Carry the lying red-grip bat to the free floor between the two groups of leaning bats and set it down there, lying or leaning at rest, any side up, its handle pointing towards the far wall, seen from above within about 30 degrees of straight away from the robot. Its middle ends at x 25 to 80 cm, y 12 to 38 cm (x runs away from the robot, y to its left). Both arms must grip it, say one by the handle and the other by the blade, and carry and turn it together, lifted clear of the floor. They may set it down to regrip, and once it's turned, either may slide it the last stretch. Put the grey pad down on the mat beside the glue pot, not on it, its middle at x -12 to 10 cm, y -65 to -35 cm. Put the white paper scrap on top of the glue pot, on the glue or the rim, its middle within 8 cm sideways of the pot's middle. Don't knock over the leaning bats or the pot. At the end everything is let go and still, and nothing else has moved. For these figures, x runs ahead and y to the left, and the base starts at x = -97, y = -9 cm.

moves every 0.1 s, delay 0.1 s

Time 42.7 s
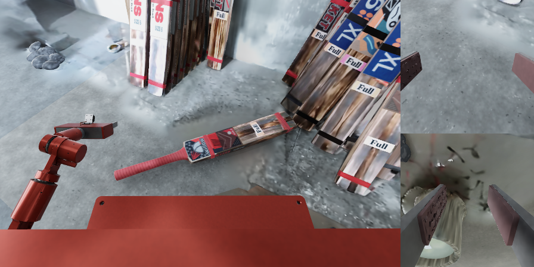C554 R664642251494598483595500468041e658591203 L397657378498566575600501501094e391629257 E500554

B514488497
B514488496
B514488496
B514488496
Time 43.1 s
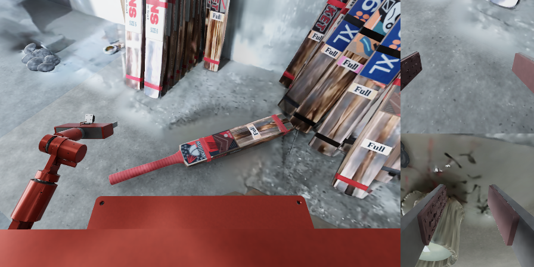C554 R664642251494598483595500468041e658591203 L397657378498566575600501501094e391629257 E500554

B514487496
B513488497
B513487497
B513488497
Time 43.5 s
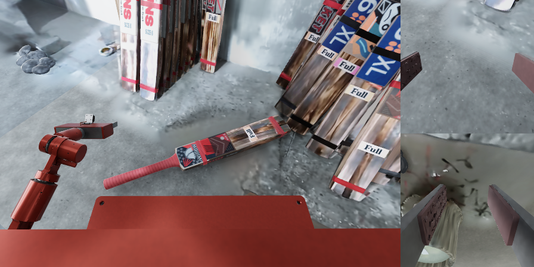C554 R664642251494598483595500468041e658591203 L397657378498566575600501501094e391629257 E500554

B514488496
B510491497
B506494498
hold
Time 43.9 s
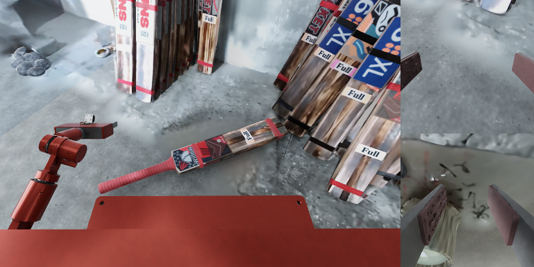C554 R664642251494598483595500468041e657591203 L397657378498566575600501501094e391629257 E500554

hold
hold
hold
R491503511504494500505 L512494504498504503500
R482505522508488501505 L524488508496507506500
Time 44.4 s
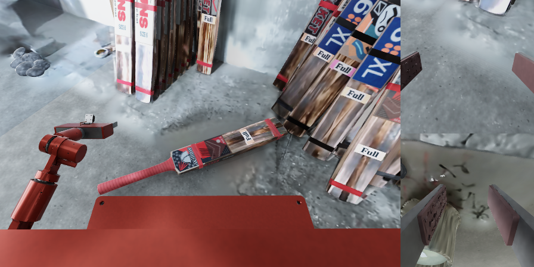C554 R663642252494599484595501469043e657591204 L397657378498567575600503500094e391629259 E500554

R470507535512480502511 L538478514495511510500
R462509545515475502510 L550473516493515513500
R459510549517474502512 L553473514493517514500
R458510549517474502510 L552476510493517514500
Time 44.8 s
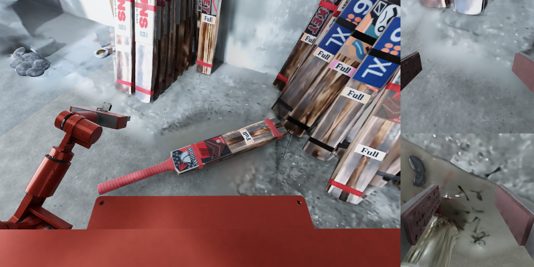C554 R650645267494600501600506501059e656596206 L415649384500573568596518480094e396623274 E500554

R458510549517474502513 L551483504493516513500
R458509549517473502510 L551488499493516513500
R457509549517473502512 L551494492493516512500
R457510549517473502509 L550499487494516510500
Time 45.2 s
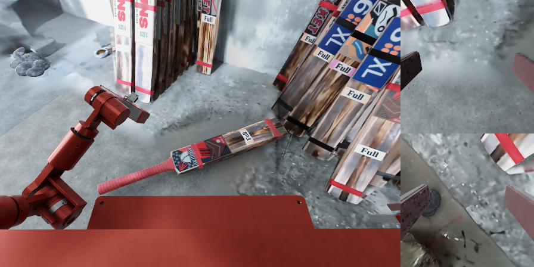C554 R628650292484595526587502549082e651605213 L440642384500581558581534452094e406613290 E500554

R457510549517474501511 L548505480494516508500
R457510549517474501509 L548510475494516508500e515490509
R458510549519477495500e487518519 L547517469494516509500e514493506
R459509549521481489500e483519516 L545521465494516509500
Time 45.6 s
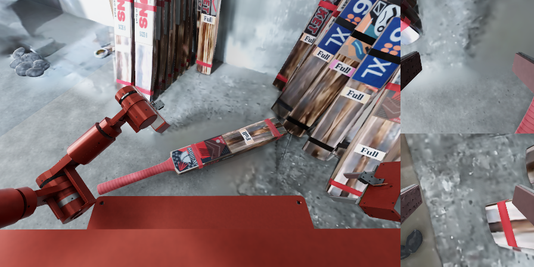C554 R610655313473587542562482576093e645613221 L462647373502587550561538431094e415608293 E500554

R458509549522481488500 L544522463493516508500
R458510549522481488500 L543522463493516508500
R457510548522481487500 L532517472496511506500
R457510549522481487500 L522511481497507503500
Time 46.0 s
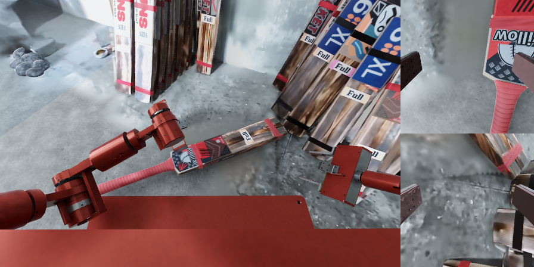C554 R592659334473574562531446578093e637621227 L480656358503591541540537416094e424607293 E500554

R458510548522481488500 L511505491498504502500
R457510548522481488500 L503501498
R458510547521482488500
R460508546521482489500
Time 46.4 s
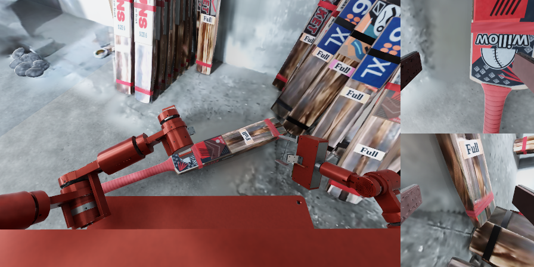C554 R575663353467559574501422562093e631625235 L482657356502592539537536414094e427607292 E500554

R470505534516487492500
R481503524510492495500
R490501512505496497500
R498499503
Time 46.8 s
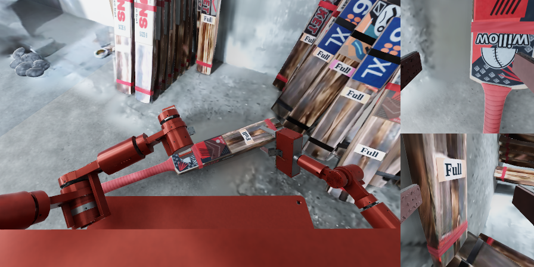C554 R564665366459547579482412543093e629626246 L482657356502592539537536414094e427607292 E500554

hold
hold
hold
R501511502
R502521503500499500500
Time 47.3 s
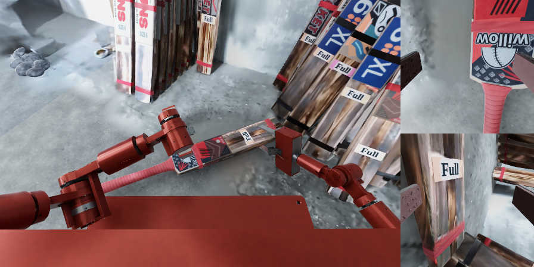C554 R564666367459546579482411542093e630625249 L482657356502592539537536414094e427607292 E500554

R501525506
R501526511499499501500
R499520512
R498513512
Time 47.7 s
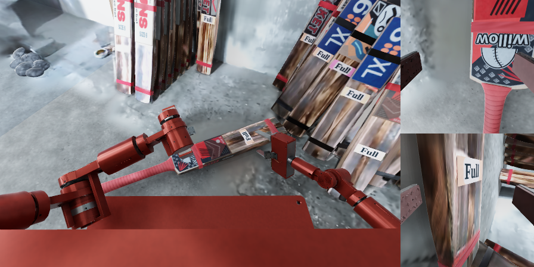C554 R563677369457547577482412544093e631623254 L482657356502592539537536414094e427607292 E500554

R495510514
R494509515
R494507515
R494506514
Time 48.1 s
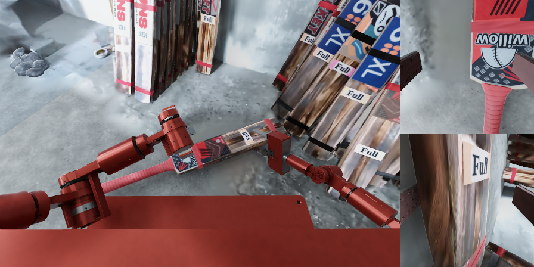C554 R562681375458547577482412544093e631621263 L482657356502592539537536414094e427607292 E500554

R496502508
R499499503
hold
hold
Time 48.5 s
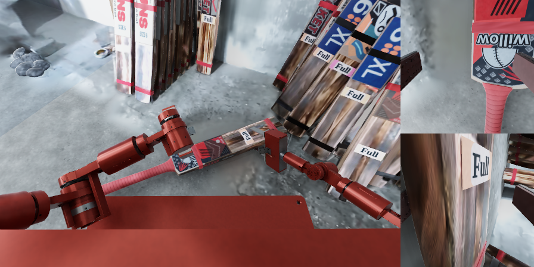C554 R560682378458547577482412543093e630619268 L482657356502592539537536414094e427607292 E500554

hold
R500501501500500500460
R499501501500500500460
R499500502501501500460
R499501502501501500460
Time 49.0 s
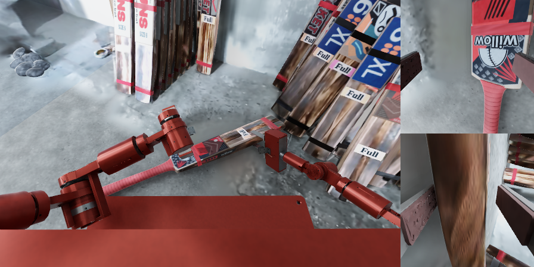C554 R561683378458547578482412543046e630619268 L482657356502592539537536414094e427607292 E500554

R499502501500500500460
R499501501500500500460
R500500501500500500460
R500501500500500500460
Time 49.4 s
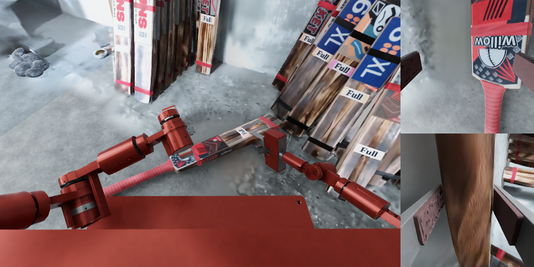C554 R560683378458547578482412543045e629620268 L482657356502592539537536414094e427607292 E500554

hold
hold
R499498502496500499490
R498496504492500497490
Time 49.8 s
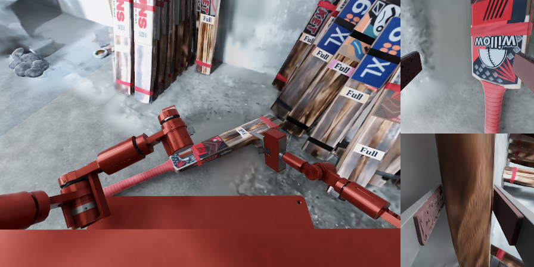C554 R560683379458548577481412544045e628620268 L482657356502592539537536414094e427607292 E500554

R497493506486500495490e473510501
R496489510481501493490
R494487513478501491490
R493487515477499490490
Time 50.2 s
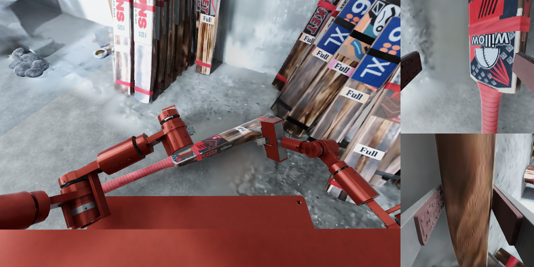C554 R559679383466572561471431566045e616618277 L482657356502592539537536414094e427607292 E500554

R493488516478500491490
R493490515479501492490
R494492512485501495490
R495495508491501497490
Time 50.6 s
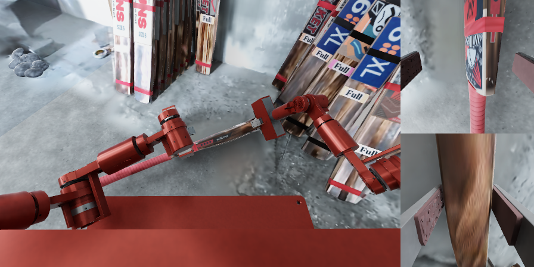C554 R556675388474589538465455582044e604606296 L482657356502592539537536414094e427607292 E500554

R498498504496501498490
hold
hold
hold
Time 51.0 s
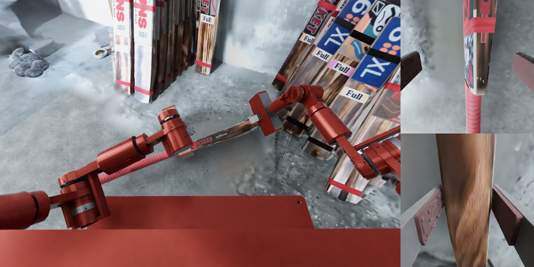C554 R556674390477592533464461585044e599600302 L482657356502592539537536414094e427607291 E500554

hold
L500509502500499499500
L501518504
L503523504501498500500
L503524504
L503525504500499500500
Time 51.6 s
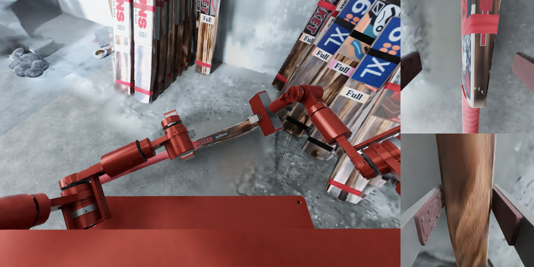C554 R556674390477592533464461585044e599600302 L482665358501592540538536415094e427608290 E500554

L503525505500498500500
L503521504
L502517503501499499500e507504493
L501509502501499499460e505504494
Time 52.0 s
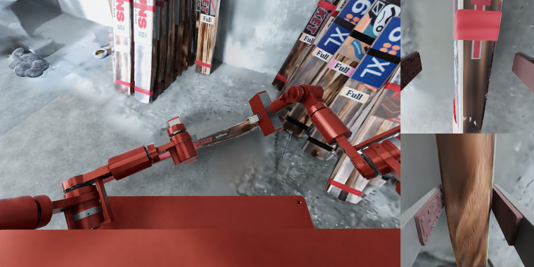C554 R556674390477592533464461585044e599600302 L484676360501591541540537416094e429609289 E500554

L500503500500500500460
L500500500500500500460
L500500500500500500460
L500501500500500500460
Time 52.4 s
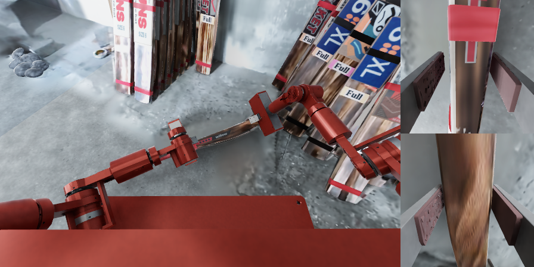C554 R556674390477592533464461584044e599600302 L484677360501591541540537416038e430610287 E500554

L500500500500500500471
L500500500500500500471
L500501500500500500471
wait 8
R500497500 L500497500
R500494500 L500493500
